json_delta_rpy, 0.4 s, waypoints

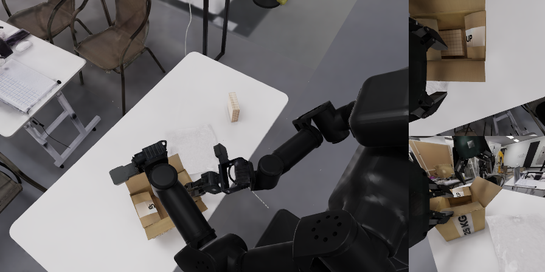R 417 183 126, 59 57 -58, -42 -40 -81, 38. L 561 214 152, 22 -11 -97, 89 -39 25, 100. Camera 146 447 1088, 33 -42 -85, -79 -62 0

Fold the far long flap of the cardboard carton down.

{"right": {"position": {"x": -1.5, "y": -1.2, "z": -3.9}, "rotation": {"roll": -0.4, "pitch": 0.4, "yaw": 0.0}, "grip": 0.37}, "left": {"position": {"x": -0.3, "y": -4.4, "z": -44.3}, "rotation": {"roll": 0.4, "pitch": 0.3, "yaw": 0.1}}}
